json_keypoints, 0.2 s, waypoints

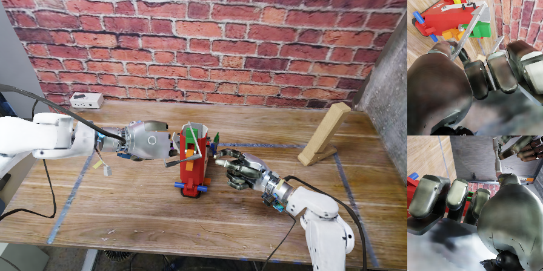R 487 -33 290, 0 95 30, -81 -18 56, 27, tips 0 -142 245, 1 -176 246, 12 -136 156, 36 -137 150, 50 -146 133. L 483 118 308, 57 1 -82, 30 -93 20, 2, tips -35 164 222, -35 177 221, -16 150 130, 6 152 125, 21 163 111. Camera 35 -25 880, 68 4 -74, 7 -100 0
{"right": {"points": [487.3, -147.8, 254.1, 506.3, -29.2, 277.3, 467.8, -37.7, 303.6], "thumb": [0.0, -142.0, 245.2], "index": [1.4, -176.5, 246.0], "middle": [12.1, -136.3, 155.8], "ring": [36.1, -137.2, 149.8], "little": [49.9, -145.9, 132.7]}, "left": {"points": [414.8, 116.1, 406.6, 486.8, 107.3, 310.4, 480.1, 127.9, 306.0], "thumb": [-34.9, 163.7, 222.0], "index": [-35.4, 176.6, 220.8], "middle": [-16.0, 150.0, 130.3], "ring": [5.8, 151.7, 124.8], "little": [20.9, 163.2, 111.0]}}

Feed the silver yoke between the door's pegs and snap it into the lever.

{"right": {"points": [487.2, -147.8, 254.1, 507.1, -29.0, 276.6, 466.8, -37.9, 304.2], "thumb": [0.0, -142.1, 245.1], "index": [1.5, -176.0, 245.8], "middle": [12.1, -136.2, 155.9], "ring": [36.1, -137.3, 149.7]}, "left": {"points": [417.9, 110.0, 409.4, 489.5, 100.5, 313.0, 483.9, 119.3, 309.1], "thumb": [-35.2, 163.1, 222.4], "middle": [-16.0, 149.9, 130.4], "ring": [5.8, 151.7, 124.7]}}
